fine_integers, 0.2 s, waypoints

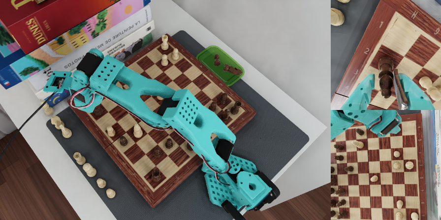R 269 113 66, 21 8 -97, 55 -83 5, 11. Camera -26 180 559, 34 -29 -89, -64 -77 1
26937,11257,6602,-29704,-9086,-3565,1068

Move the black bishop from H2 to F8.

26922,10804,6602,-29688,-9135,-3587,0
